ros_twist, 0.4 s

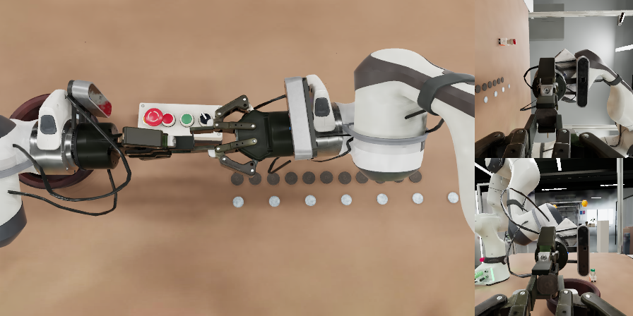R 414 -60 258, -9 100 3, 100 9 0, 28. L 405 -42 259, 3 -100 0, 0 0 100, 27. Camera 267 -113 892, 18 -2 -98, 2 -100 2

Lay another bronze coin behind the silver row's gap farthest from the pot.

right_twist: {linear: {x: 0.001, y: -0.068, z: -0.003}, angular: {x: -0.13, y: -0.01, z: 0.00}}
right_gripper: {position: 0.000}
left_twist: {linear: {x: -0.003, y: 0.061, z: -0.003}, angular: {x: 0.17, y: 0.02, z: -0.03}}
left_gripper: {position: 0.038}
